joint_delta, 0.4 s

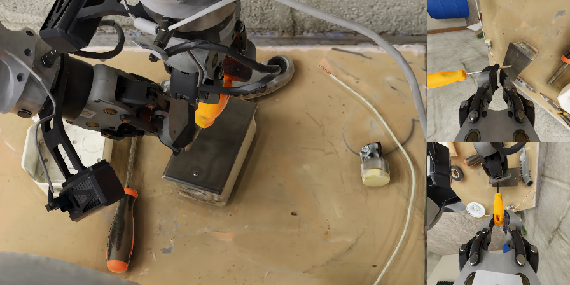R joints 40 -91 -53 -91 32 -11 44, 395 -27 234, 2 5 -100, 96 -27 0, 19. L joints 40 -60 -22 -72 157 -7 47, 413 24 107, 1 -77 -64, -1 64 -77, 0. Camera -4 -180 979, 41 18 -89, 11 -98 -14

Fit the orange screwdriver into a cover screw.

R464424532617544484581481
